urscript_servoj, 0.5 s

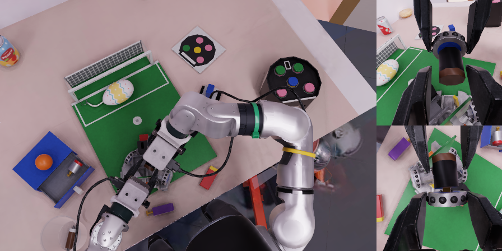R joints -108 -55 76 -2 42 27 69, 284 -2 182, 0 49 -87, 88 42 24, 41. L joints -29 78 -25 -43 -64 18 -7, 268 35 175, 52 -81 -26, -85 -48 -21, 34. Camera 93 36 915, 27 -17 -95, -52 -85 0
servoj([-1.8791, -0.9561, 1.3250, -0.0409, 0.7373, 0.4774, 1.2002]) # right
rq_move(130) # right
servoj([-0.5084, 1.3580, -0.4291, -0.7450, -1.1130, 0.3059, -0.1165]) # left
rq_move(151) # left

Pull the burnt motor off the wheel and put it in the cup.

rq_move(255) # right
servoj([-0.5651, 1.2897, -0.4825, -0.7382, -1.0819, 0.3614, -0.0809]) # left
rq_move(146) # left
